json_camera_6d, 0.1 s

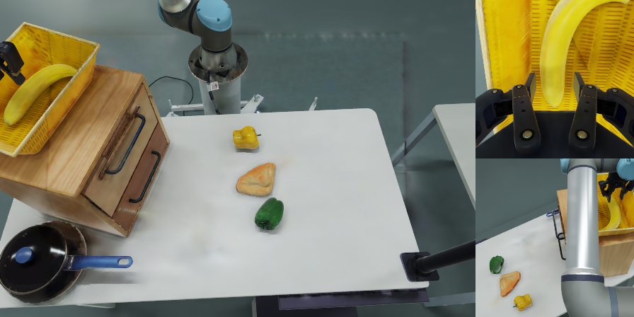R -476 -170 635, 1 47 88, 97 21 -12, 47. Camera 887, -1 -47 -88
{"arm": {"position": [-0.476, -0.170, 0.635], "rotation": [0.240, -0.855, 0.460, 0.971, 0.209, -0.119], "gripper": 0.047}}

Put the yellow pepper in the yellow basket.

{"arm": {"position": [-0.478, -0.176, 0.625], "rotation": [0.240, -0.855, 0.460, 0.971, 0.209, -0.119], "gripper": 0.088}}
